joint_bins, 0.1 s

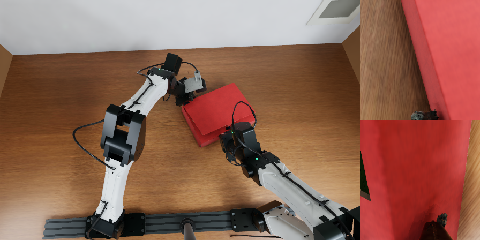R joints 18 74 25 -4 -2 88, 284 -147 51, 56 22 -80, -74 -29 -60, 0. L joints -23 141 114 -44 36 54, 462 -52 44, 2 -65 -76, -99 -10 5, 0. Camera 68 20 797, 37 -1 -93, -4 -100 -1

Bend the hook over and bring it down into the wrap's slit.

128 128 129 128 128 128 0 128 128 127 128 128 128 0
